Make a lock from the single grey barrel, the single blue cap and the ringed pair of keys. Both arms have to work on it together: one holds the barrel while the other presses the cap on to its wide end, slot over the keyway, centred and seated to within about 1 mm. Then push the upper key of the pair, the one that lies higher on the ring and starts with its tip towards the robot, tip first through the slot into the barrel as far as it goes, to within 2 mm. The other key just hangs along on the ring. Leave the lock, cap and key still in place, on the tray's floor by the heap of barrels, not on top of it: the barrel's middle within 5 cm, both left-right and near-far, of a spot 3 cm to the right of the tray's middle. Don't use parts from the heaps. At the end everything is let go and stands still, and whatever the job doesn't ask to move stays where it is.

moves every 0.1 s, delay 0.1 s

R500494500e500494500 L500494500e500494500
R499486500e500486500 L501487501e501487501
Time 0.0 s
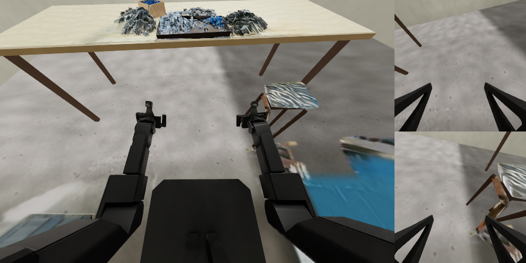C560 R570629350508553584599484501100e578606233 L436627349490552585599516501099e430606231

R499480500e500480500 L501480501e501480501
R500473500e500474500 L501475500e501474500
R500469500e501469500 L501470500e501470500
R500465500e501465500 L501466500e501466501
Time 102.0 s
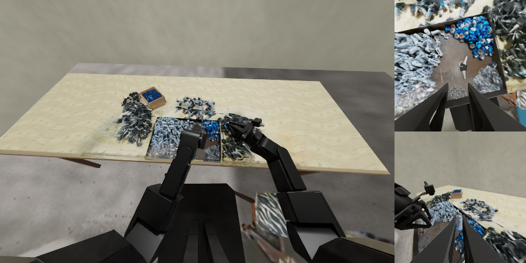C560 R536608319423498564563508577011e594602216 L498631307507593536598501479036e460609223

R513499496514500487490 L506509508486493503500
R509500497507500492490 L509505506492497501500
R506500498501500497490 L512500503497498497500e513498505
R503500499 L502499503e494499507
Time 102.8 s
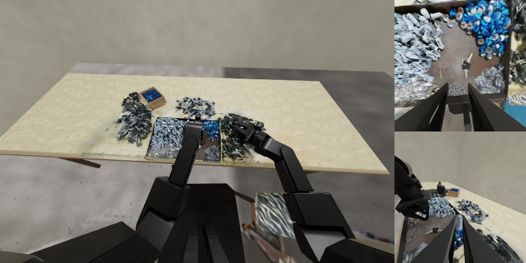C560 R539607318422499563563491577011e597601216 L499633308503597524599501485036e465609227

R503501500 L503498502
R501500500 L502499501
hold
hold
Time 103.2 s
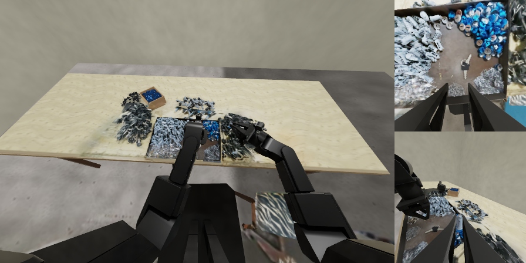C560 R539607318422499563563491577011e598601216 L499633309503597525599501485036e465609228

hold
L506506505503499499500
L512512508505498498500
L510511502
L510511500501500500500e492499506
L508512503504499500500e488499508
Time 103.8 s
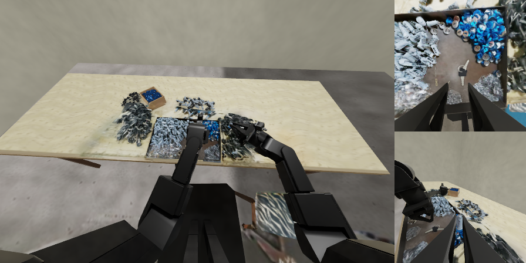C560 R539607318422499563563491577011e598601216 L503636312505595530599499487036e466609229

L504514504504501502500
L500511501
L501509499
L501508499e488499508
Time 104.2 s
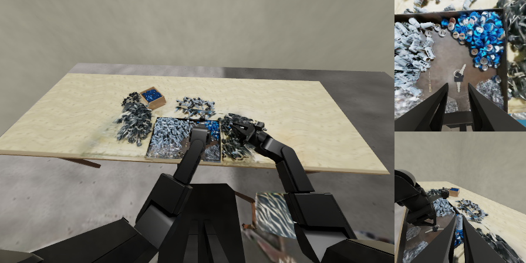C560 R539607318422499563563491577011e598601216 L505640313504594534599500487036e464609231

L501509499e485499510
L496508502501501503500
L496508500
L499507498
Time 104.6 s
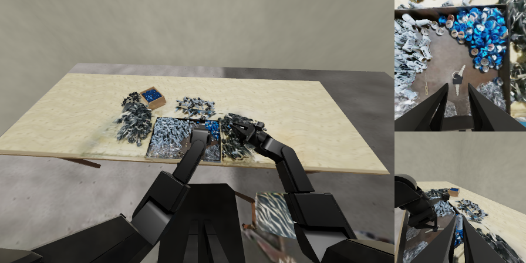C560 R539607318422499563563491577011e598601216 L506643314504594534599500488036e461608233

L499505498e491499505
L499503498e491499505
L496501501
L497500501
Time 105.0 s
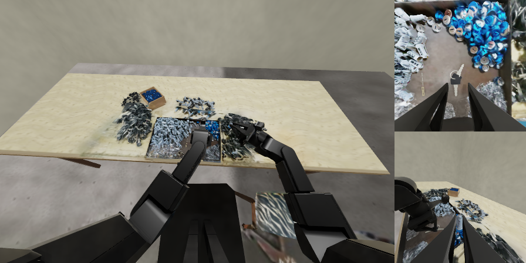C560 R539607318422499563563491577011e598601216 L506644313505594533599499488036e459608235

L497500500
L498500500
L498500500
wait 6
L499502499494500501500
L498505498488500502500
L498505504487500502500
L499505505487499501500e497492529
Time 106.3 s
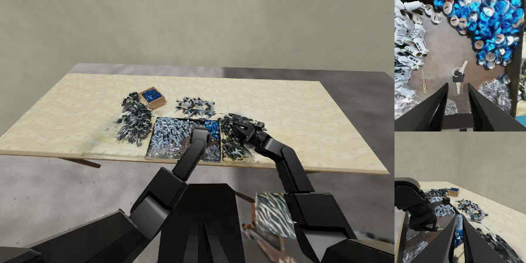C560 R539607318422499563563491577011e598601216 L504646312502597523599501488037e459608238

L501503503492499500500e494493522
L500503503493502503500
L499507497488501502500
L501505500492501501500
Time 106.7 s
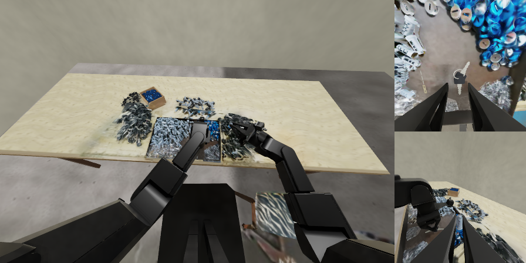C560 R539607318422499563563491577011e598601216 L504648312501600508599500489037e457605246

L502502503496500501500e489490524
L504504500497501500500e488490523
L494503506501504505500
hold
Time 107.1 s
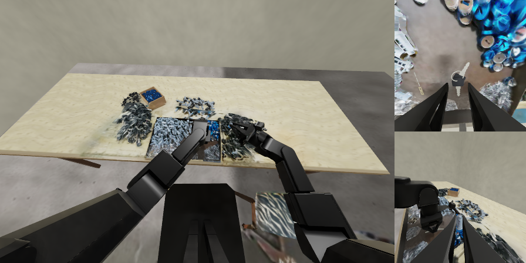C560 R539607318422499563563491577011e598601216 L504650312501600501599499488037e454603253

L503500499
L503499499
L503499499
L502499500
hold
L502501499
L503502498
L504503498
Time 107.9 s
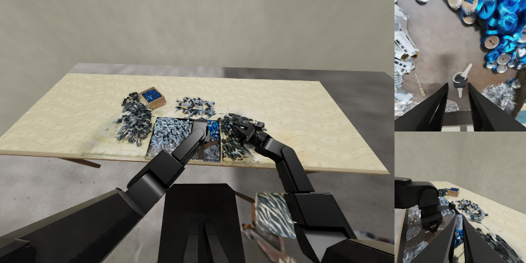C560 R539607318422499563563491577011e598601216 L504651312500600500599500488037e453602254

L504503497e496496508
L504503497e494495510
hold
L494500504501499501463
